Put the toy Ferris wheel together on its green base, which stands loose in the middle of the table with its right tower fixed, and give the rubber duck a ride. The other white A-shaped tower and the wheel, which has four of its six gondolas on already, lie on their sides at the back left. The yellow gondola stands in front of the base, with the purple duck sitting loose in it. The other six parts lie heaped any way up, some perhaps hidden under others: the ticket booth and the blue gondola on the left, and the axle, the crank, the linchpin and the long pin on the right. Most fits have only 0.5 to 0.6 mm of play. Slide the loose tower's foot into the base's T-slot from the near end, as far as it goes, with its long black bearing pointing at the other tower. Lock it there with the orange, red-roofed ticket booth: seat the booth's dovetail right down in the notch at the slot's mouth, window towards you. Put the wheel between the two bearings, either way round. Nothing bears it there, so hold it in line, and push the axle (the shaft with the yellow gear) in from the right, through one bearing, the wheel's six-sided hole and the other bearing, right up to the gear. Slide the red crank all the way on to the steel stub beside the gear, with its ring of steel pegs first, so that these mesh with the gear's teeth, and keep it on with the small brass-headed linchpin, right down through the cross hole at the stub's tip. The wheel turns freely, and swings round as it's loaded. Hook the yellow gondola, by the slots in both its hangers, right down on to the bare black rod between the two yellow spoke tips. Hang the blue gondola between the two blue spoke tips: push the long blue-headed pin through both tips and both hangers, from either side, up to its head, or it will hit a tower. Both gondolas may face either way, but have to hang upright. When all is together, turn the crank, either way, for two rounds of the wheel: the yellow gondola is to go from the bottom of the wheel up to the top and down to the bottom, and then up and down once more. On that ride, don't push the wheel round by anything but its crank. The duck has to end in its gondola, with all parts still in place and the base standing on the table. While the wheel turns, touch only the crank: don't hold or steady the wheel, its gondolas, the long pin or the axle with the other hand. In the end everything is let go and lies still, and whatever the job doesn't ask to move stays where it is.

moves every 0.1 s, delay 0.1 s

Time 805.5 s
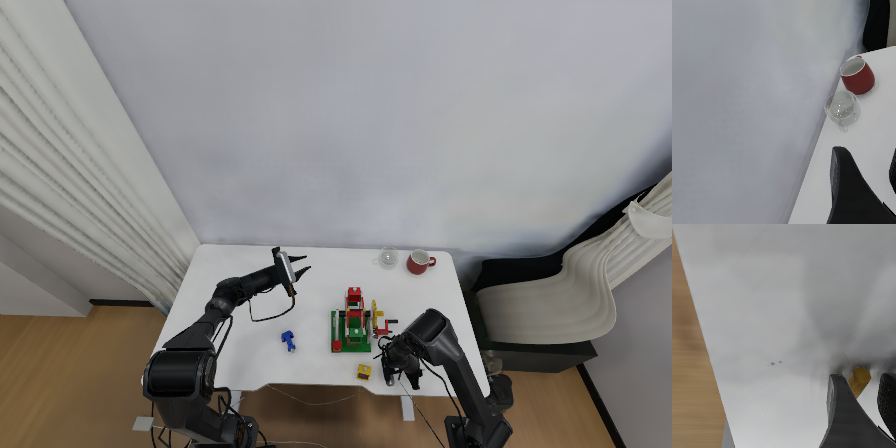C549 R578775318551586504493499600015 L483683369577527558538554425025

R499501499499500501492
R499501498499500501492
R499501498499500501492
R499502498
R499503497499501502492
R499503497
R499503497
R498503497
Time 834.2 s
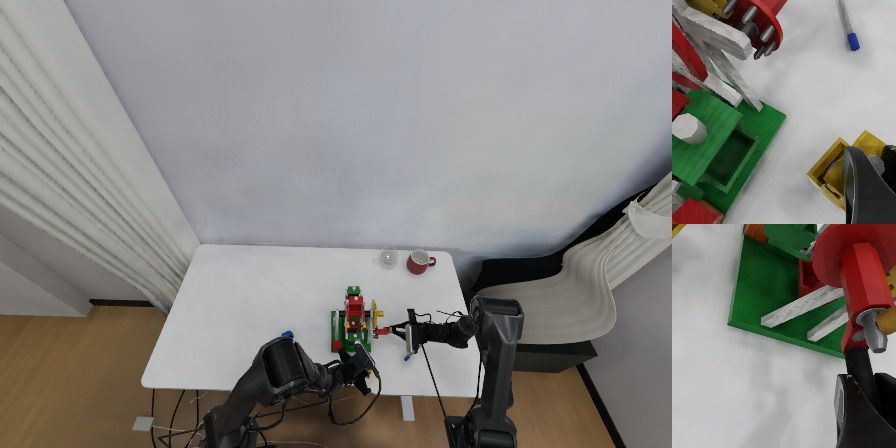C549 R555755347423556531497449586012 L531751315559572537553500415011

R500505483
R501502483 L495487503501496500490
R500500485 L491475507501492501490
R500499490 L486466509500489502490
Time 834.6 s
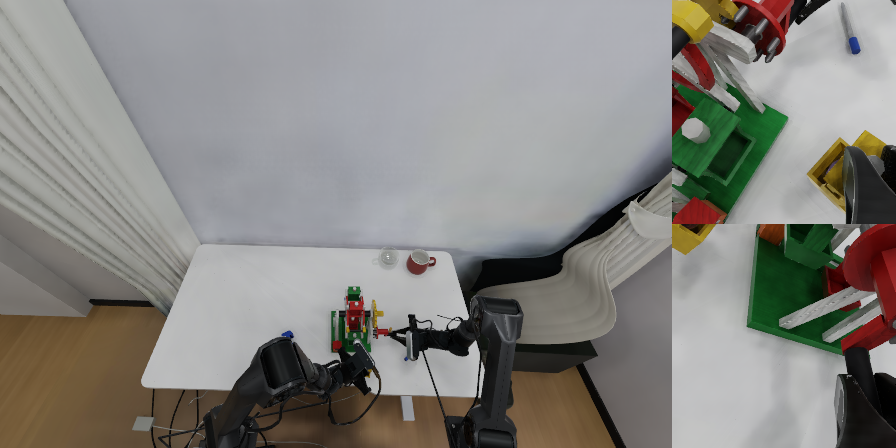C549 R555757342423556531498449586012 L530748315558571539555500417011

R500499494 L483465509499488503490
R500499496 L486477505499492503490
R500499497 L487480503498493503490
R500499497 L488480503498493503490
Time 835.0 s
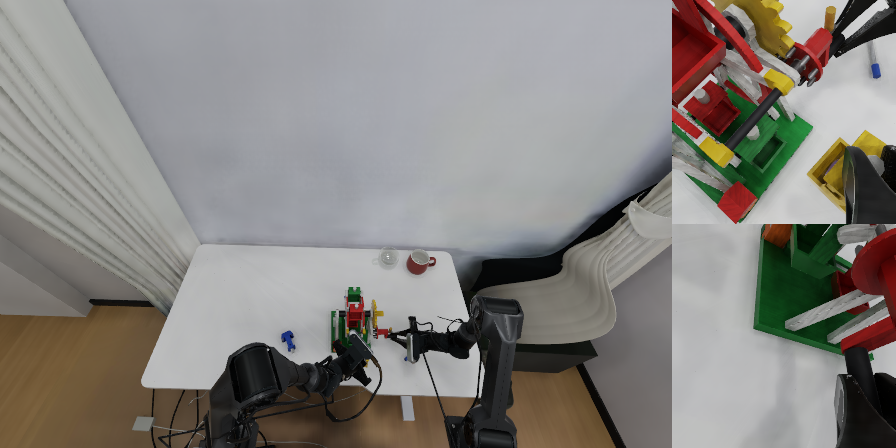C549 R555757341423556532498449586012 L527736319553571547565503424011

R500499497 L492485502498495502490
R500499497 L494487506498496501490
R500499497 L496486509498496500490
R500499498 L497485511499496500490
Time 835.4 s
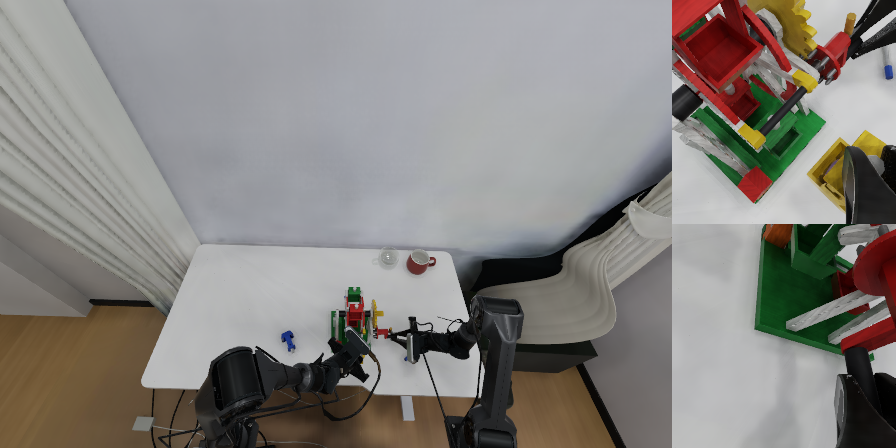C549 R555756341423556532498449586012 L523731320548573550569504428011

L499490513
L501496512
L503499511
L504500510
